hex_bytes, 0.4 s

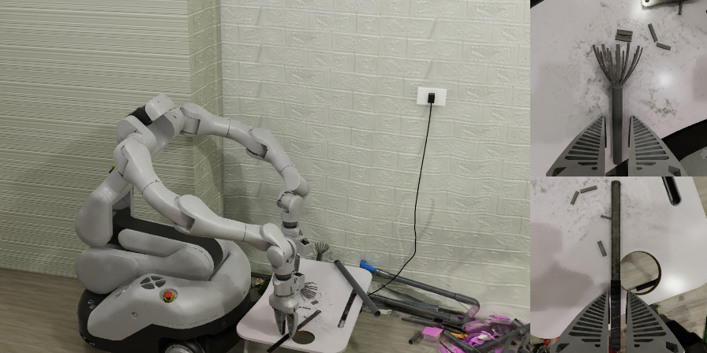R 76 1436 2043, 6 99 8, 79 0 -62, 28. L 94 1431 2383, -1 100 0, -73 0 -68, 40. Camera 1462, 0 38 92, 100 0 0

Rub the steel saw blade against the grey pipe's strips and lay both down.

8017F4825800800800C267E87FF8307FF7F7803AA6
